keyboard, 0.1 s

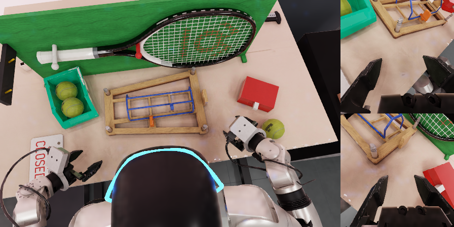R 195 642 170, -40 67 63, 64 -29 71, 56. L -243 638 70, 51 59 62, 86 -29 -43, 82. Camera 692, 0 95 31, 100 0 0

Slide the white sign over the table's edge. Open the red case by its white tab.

R> d6 r1 w4 l4 x7 L> a8 f1 s4 k3 q3 j1
